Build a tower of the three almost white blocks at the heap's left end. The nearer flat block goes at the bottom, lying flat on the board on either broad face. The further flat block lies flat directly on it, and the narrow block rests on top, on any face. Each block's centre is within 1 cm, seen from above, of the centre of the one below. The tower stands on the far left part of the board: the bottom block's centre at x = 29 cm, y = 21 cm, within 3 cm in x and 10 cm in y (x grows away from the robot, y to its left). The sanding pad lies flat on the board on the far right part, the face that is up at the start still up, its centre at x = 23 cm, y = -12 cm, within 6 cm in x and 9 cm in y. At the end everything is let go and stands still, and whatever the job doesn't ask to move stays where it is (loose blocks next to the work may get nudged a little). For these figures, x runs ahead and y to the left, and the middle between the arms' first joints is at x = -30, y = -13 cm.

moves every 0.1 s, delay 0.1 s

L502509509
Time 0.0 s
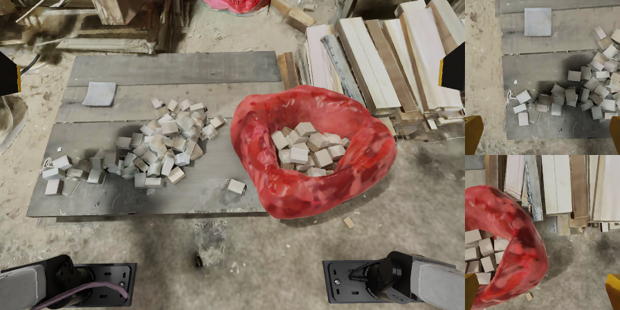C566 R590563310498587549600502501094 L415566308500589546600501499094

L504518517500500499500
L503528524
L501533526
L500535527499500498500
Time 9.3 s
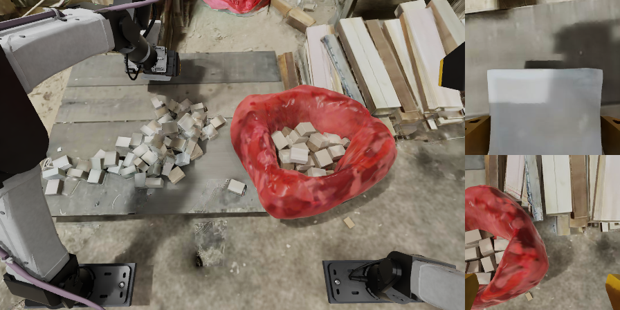C566 R590563309498587549600502501094 L456622370503588547600501493076

L536489508503497502490
L538490507503497502490
L538489508504498501490
L536489507504498501490
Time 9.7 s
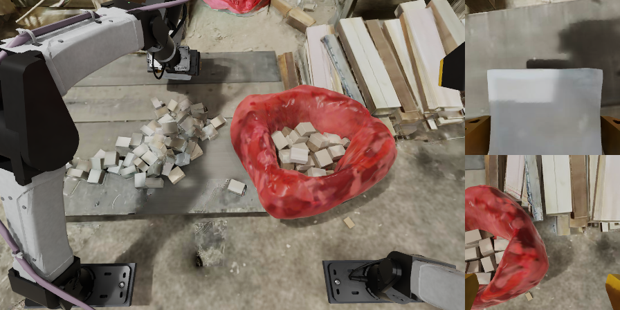C566 R590563309498587549600502501094 L470623371503588547600501493076

L537489507504498501490
L538490507504497501490
L534491507504497501490
L527497506504497501490
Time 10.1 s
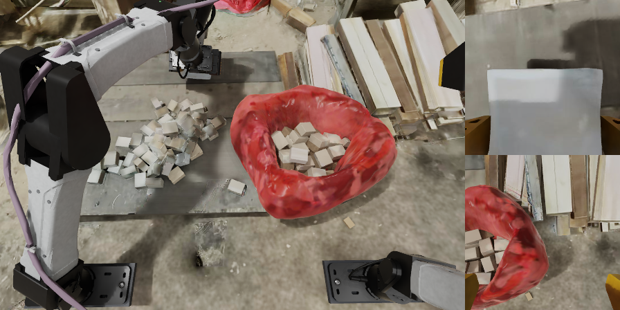C566 R590563309498587549600502501094 L483623372503588547600501492076

L521501506504497501490
L510508504503497502490
L503512503503497503490
L499512502503498503490
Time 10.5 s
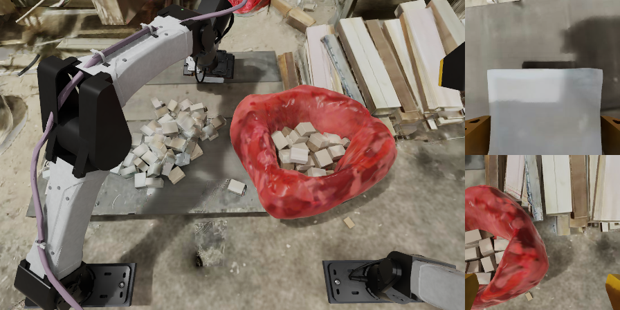C566 R590563309498587549600502501094 L491627373504588548600500492076

L496515498501498504490
L495514496499499504490
L496510499
L496509500
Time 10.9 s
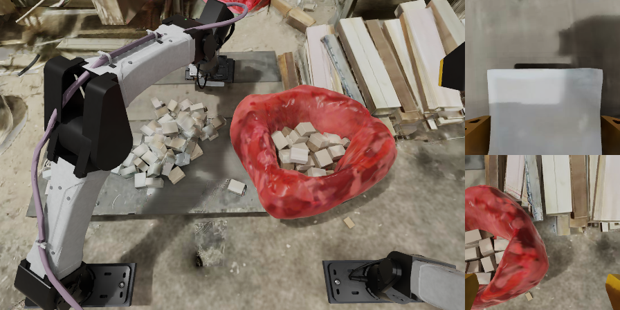C566 R590563309498587549600502501094 L491631373503587548600501493076

L495511500500500502490
L494510499
L494509500
L494509500499501501490
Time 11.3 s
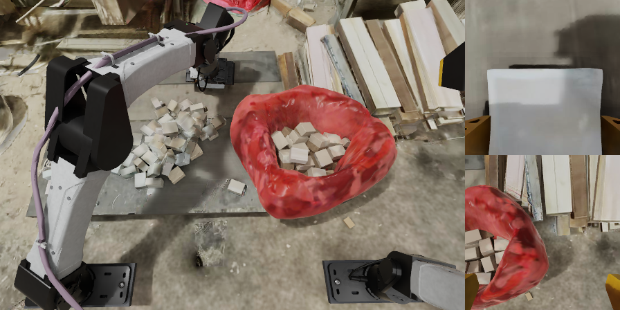C566 R590563309498587549600502501094 L491633373503587549600500493076

L495509500
L494507499
L494504500
L494503501
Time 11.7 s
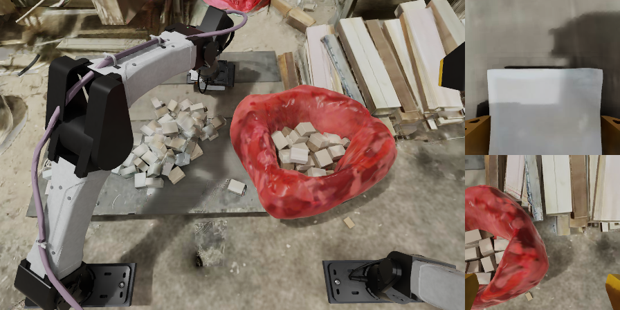C566 R590563309498587549600502501094 L491635373504588548600500493076

L494503501
L494502501
L494503501
L494502501
L494503501
L494502501
L494503501
L494503501
L494503501
L494503501
L494502501
L494502501
L494503501
L494502501
L494503501
L494503501
L494502501
L494503501
L494503501
L494502501
L494503501
L494503501
L494506500
L493509500498501503490
L493509499498501503490
L493505500499501503490
